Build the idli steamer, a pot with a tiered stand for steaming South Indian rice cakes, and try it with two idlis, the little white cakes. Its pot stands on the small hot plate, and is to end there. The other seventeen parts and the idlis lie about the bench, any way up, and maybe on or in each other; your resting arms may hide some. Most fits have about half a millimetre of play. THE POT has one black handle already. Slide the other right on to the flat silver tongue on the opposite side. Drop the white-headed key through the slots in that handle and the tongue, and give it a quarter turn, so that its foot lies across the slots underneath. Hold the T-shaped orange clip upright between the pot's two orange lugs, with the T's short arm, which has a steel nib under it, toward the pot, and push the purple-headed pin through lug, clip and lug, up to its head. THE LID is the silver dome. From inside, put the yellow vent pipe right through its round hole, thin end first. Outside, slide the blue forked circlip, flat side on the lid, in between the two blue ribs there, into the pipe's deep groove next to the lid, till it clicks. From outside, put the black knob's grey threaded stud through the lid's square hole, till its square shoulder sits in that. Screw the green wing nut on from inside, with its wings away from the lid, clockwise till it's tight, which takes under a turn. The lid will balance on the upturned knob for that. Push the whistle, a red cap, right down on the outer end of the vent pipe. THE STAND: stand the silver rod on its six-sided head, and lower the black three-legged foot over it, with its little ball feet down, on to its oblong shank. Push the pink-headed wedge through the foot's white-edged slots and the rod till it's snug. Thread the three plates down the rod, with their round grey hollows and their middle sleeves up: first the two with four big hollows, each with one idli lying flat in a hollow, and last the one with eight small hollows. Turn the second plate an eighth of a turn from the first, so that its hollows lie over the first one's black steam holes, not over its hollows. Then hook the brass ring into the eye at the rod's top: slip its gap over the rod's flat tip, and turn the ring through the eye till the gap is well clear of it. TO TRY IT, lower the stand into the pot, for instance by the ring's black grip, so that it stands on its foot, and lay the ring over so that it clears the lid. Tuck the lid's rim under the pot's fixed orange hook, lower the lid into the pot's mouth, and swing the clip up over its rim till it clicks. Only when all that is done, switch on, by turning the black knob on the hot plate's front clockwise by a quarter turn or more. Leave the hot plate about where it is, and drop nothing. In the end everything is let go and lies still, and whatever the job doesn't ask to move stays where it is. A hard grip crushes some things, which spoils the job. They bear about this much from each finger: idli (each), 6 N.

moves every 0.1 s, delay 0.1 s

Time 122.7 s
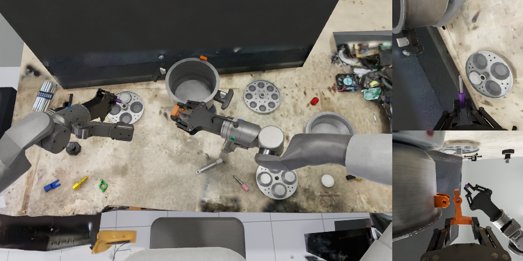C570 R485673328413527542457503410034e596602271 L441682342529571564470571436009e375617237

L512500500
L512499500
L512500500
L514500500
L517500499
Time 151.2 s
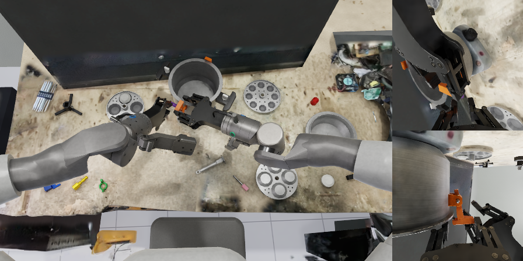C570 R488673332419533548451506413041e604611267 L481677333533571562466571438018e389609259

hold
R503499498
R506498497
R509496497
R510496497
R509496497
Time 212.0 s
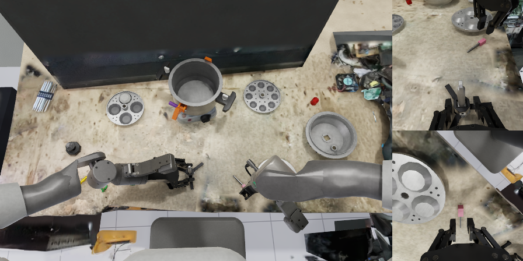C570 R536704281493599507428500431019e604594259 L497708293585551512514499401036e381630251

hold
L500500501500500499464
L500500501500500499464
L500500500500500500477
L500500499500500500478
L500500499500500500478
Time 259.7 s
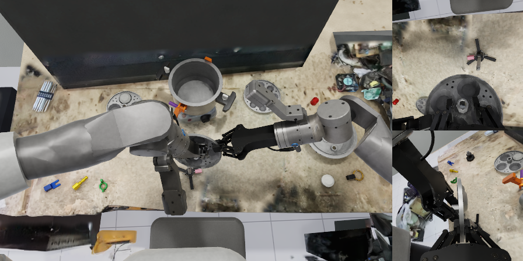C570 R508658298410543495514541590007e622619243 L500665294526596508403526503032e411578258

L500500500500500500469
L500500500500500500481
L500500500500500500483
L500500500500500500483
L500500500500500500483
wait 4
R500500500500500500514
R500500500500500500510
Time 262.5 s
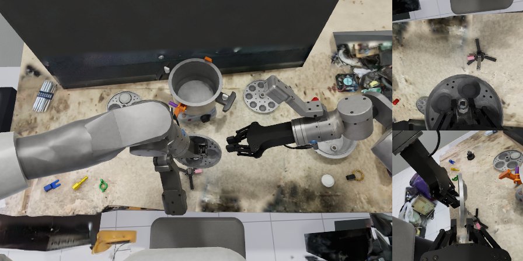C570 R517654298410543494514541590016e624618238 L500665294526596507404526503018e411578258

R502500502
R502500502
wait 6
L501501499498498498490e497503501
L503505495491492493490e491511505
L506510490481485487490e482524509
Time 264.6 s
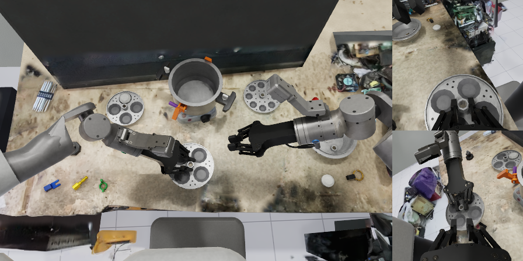C570 R517654299410543495514541590016e624618238 L497682293584550480476501403018e385617257

hold
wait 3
L500500501
L500502500
L500504500
L500505500
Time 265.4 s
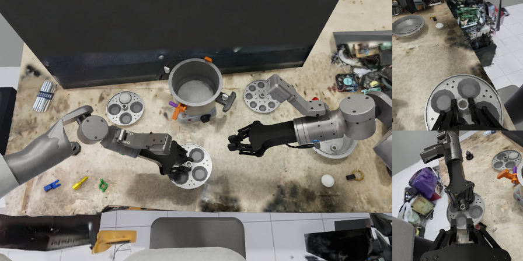C570 R517654299410543495514541590016e624618238 L497683293584550480477500403018e385618256

L500505500
L500503500
L500502499
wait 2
L500502499
L500502499
L501503500
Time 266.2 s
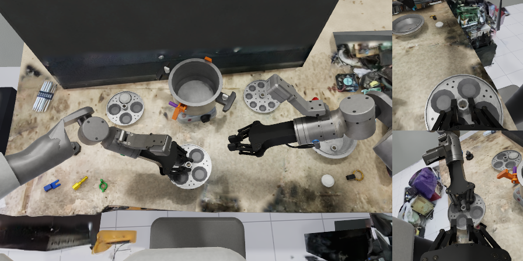C570 R517654299410543495514541590016e624618238 L496685293584550480477500403018e385619257

L501504500
L500504500
L499504500
L499504501
L500505501
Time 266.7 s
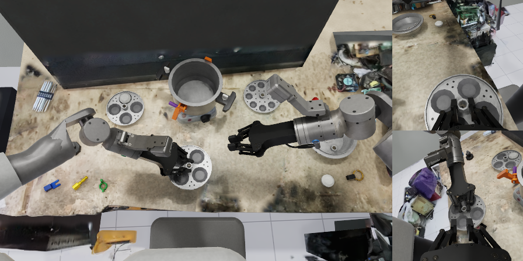C570 R517654299410543495514541590016e624618238 L497686293584550480477500403018e385619257

L500505500
L500505500
L500503500
L500502500
L500502500
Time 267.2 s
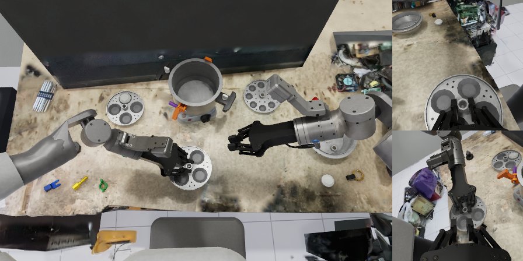C570 R517654299410543495514541590016e624618238 L497688293584550480477500403018e385620258

hold
hold
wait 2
L500503501
L500505501
L499509500
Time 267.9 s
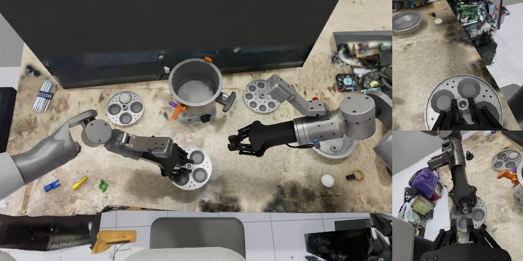C570 R517654299410543495514541590016e624618238 L497689293584550480477500403018e386620258

L499511500
L500511500
L500507500
L500506500
L500507500
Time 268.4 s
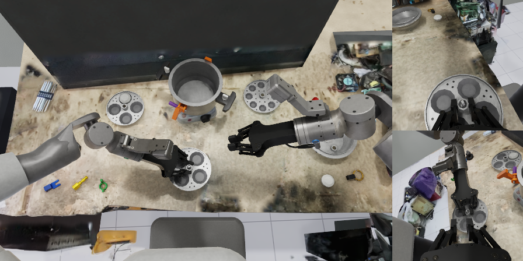C570 R517654299410543495514541590016e624618238 L497693293584550480477500403018e387622259

L500508500
L500508500
L500507500
L500505499
L500505500
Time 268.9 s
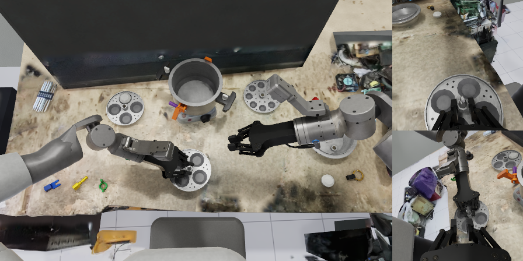C570 R517654299410543495514541590016e624618238 L497697293584550480477500403018e387623260

L500505500
L500505500
L500504500
L500504500
L500504500
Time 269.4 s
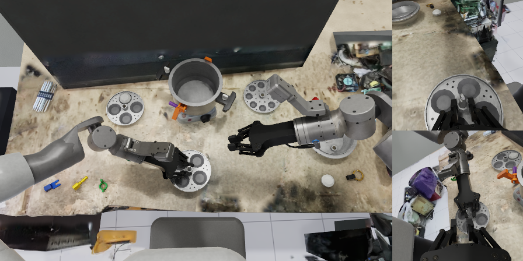C570 R517654299410543495514541590016e624618238 L497699293584550480477500403018e388624261

L500505500
L500505500
L500504500
L500503500
L500504500
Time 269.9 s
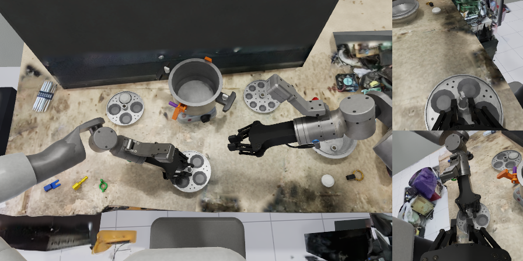C570 R517654299410543495514541590016e624618238 L497701293584550480477500403018e388625261

L500504500
L500503500
hold
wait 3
L500500500500500499514
L500500500500500499509
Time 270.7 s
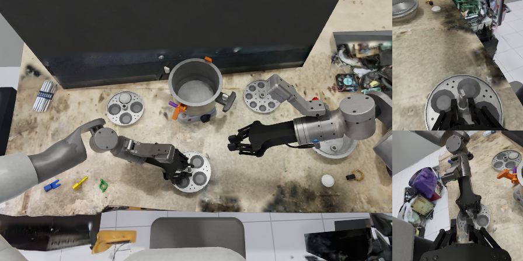C570 R517654299410543495514541590016e624618238 L497702293585549480477500403019e388625262

L499500500500500500507
hold
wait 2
L497498500
L495497501
L496497501
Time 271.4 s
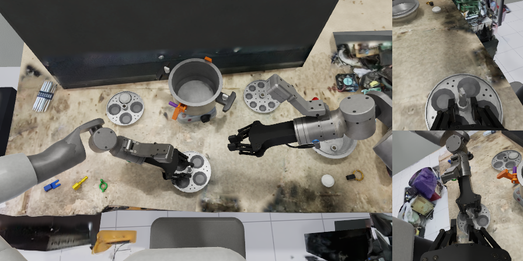C570 R517654299410543495514541590016e624618238 L496702293585549480477500403027e388625261

L496498500
L495497500
L495497501
L497497501
L497498500
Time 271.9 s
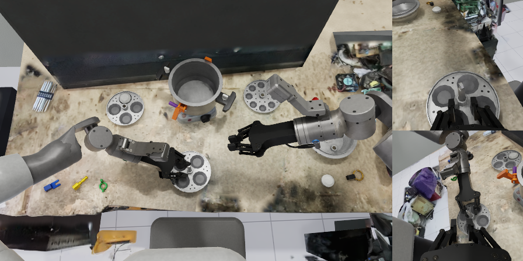C570 R517654299410543495514541590016e624618238 L494701294585549480477500403027e387624260

L496498501
L496497501
L496497501
L496498501
L497498501
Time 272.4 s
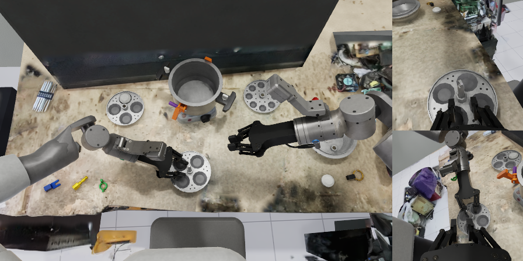C570 R517654299410543495514541590016e624618238 L492700294585549480477500403027e386624259

L497497501
L496497501
L496498501
L497499501
hold
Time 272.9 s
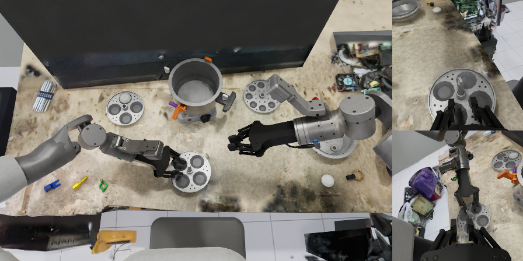C570 R517654299410543495514541590016e624618238 L490699294585549480477500403027e385623257

hold
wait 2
L499496503502499500500e498499497
L494486513506496500500e492497489
L489472525512493499500e485495478
L482456535518490499500e480495467
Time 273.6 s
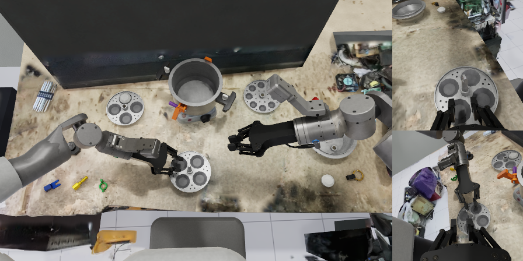C570 R517654299410543495514541590016e624618238 L487694300585551489482509402027e382623251

L475442542524486499500e477496456
L468428545529484498500e477499447
L460418543531482499500e480504442
L453409538534479500500e485509438
L448404528535479500500e490515437
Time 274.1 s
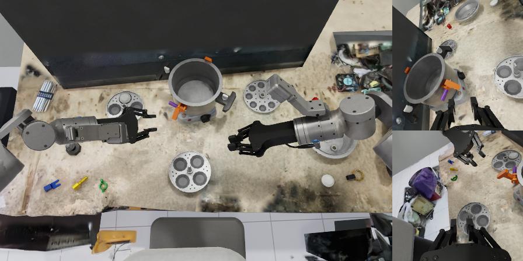C570 R517654299410543495514541590016e624618238 L468658322581543540511556418027e373624227

L446403516534479500500e496520440
L445409506532478501500e502523446
L450417496530480501500e506525453
L457430489525483501500e508523462
L467448487518487501500e508518473
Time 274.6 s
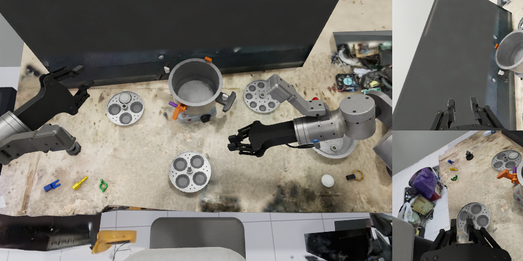C570 R517654299410543495514541590016e624618238 L441615325557511581531589466027e372633202

L481468491511492501500e505511484
L493487496505497501500e502505494
L500497498
hold
hold
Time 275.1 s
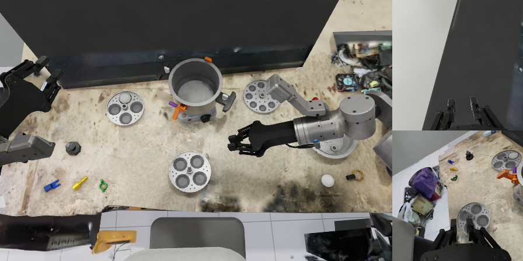C570 R517654299410543495514541590016e624618238 L436607322551503586532592477027e374637197

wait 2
L503501502499500498500e499499501
L508506506497502494500e498495506
L516514512494505489500e496489512
L519524519490505483500e494485518
L520534526485504479500e494483525
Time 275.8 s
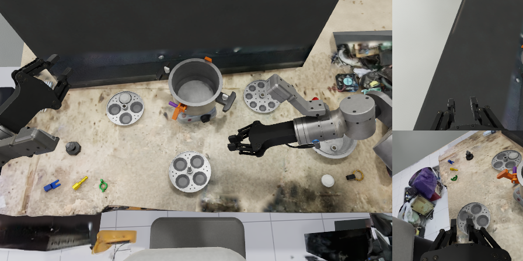C570 R517654299410543495514541590016e624618238 L441611327556500583545584469027e373634202

L518546531482502477500e494482531
L514559534479498476500e496483535
L508576535474493476500e498486538
L503591532472489478500e500490541
L498603525471486481500e503494541
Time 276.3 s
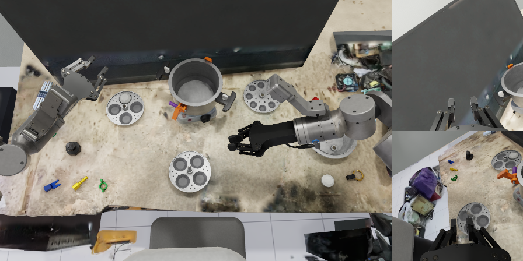C570 R517654299410543495514541590016e624618238 L447641344550508586578539451027e371627218

L494611514470484485500e505498540
L490611503471484490500e507501537
L489604493474485495500e507504533
L488589486478486498500e507506527
L491567484483490499500e506506519
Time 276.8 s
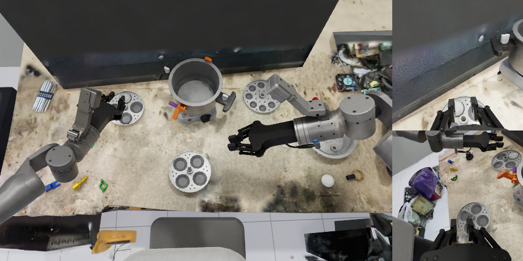C570 R517654299410543495514541590016e624618238 L441693345528543586594503467027e374626234

L494541489490494500500e504504512
L497516496496498501500e502502505
L500504499
hold
hold
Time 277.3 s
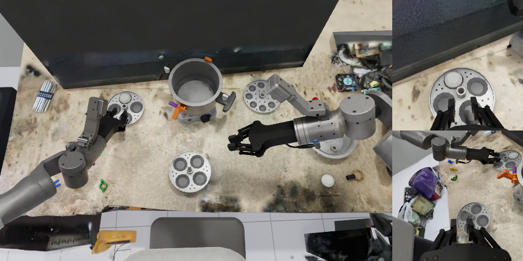C570 R517654299410543495514541590016e624619237 L439703342524550583596501472027e375628238

hold
R503504500501500499500e501501498
R512513500501502496500e503503492
R523525500501504491500e505505485
R535536499501505487500e506507478
R546544498501507484500e507508472
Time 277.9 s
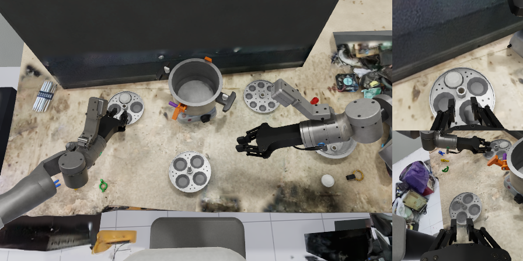C570 R527663300416554501524536590016e626620231 L439703342524550583596501472027e375628238

R556550495501509481500e507507466
R564552491500510479500e506506462
R571550488499511478500e504505460
R575546484499512477500e501503460
R576541480498512477500e499501460
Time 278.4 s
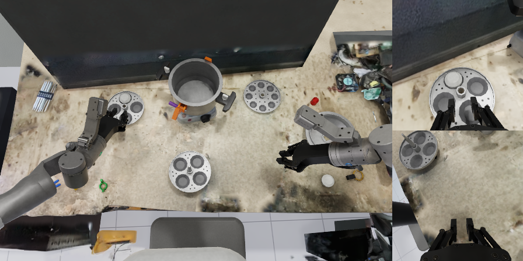C570 R563690297446583515552519583016e628623214 L439703342524550583596501472027e375628238

R573533478498511478500e497499464
R566525477498510480500e496497468
R554518477498508483500e495496473
R541512481498506488500e496497480
R523506488499503493500e497498489
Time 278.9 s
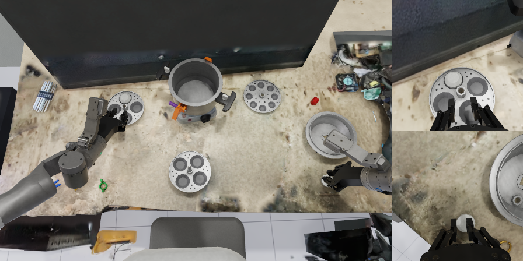C570 R596702287480596519569500572016e627622199 L439703342524550583596501472027e375628238

R507502494e499499496
R499500498
R498500499
R498500499
R498500499
R498500499
R498500499
hold
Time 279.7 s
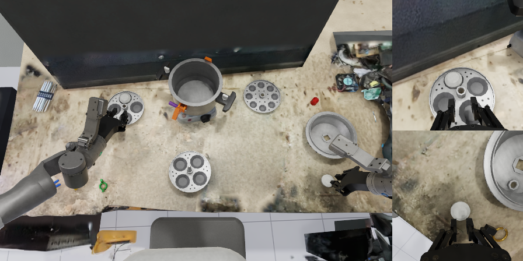C570 R598702286482597519570499572016e626622197 L439703342524550583596501472027e375628238

hold
hold
hold
R500501500499500500532
R500502501499500500532
R500504502500500500521
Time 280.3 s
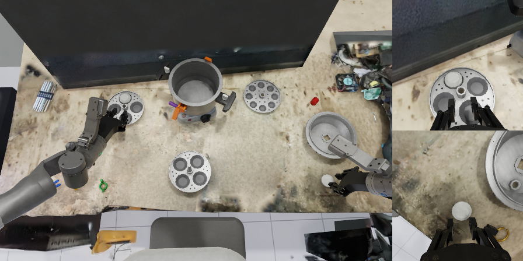C570 R597702285482597518569499572043e626622197 L439703342524550583596501472027e375628238

R501506502500500499505
R500507501
R499508502
R499510502
R500510502498500500500
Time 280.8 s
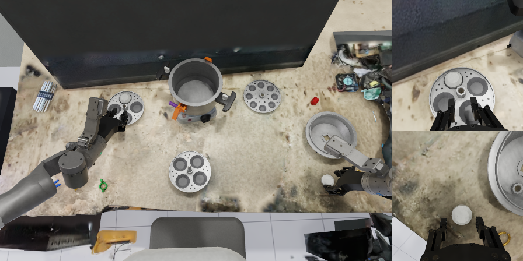C570 R597706286483597518569498572048e626622199 L439703342524550583596501472027e375628238

R501507501
R501506501
R500507501
R500508502
R500507502
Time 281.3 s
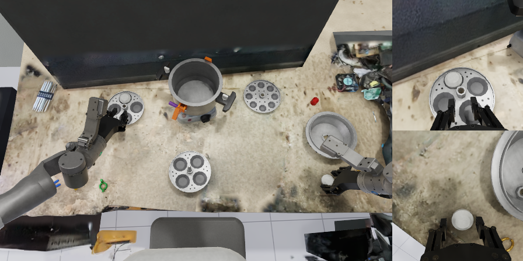C570 R596709287483597517569499573048e627622201 L439703342524550583596501472027e375628238

R501506501
R501506501
R501504501
R501502500
hold
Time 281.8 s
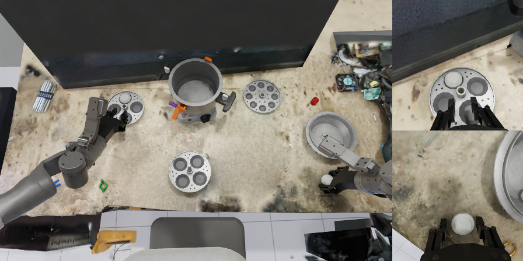C570 R596711287483597517569500572048e627622203 L439703342524550583596501472027e375628238

hold
hold
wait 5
R500500501500500500487
R500500501500500500487
R500500500500500500491
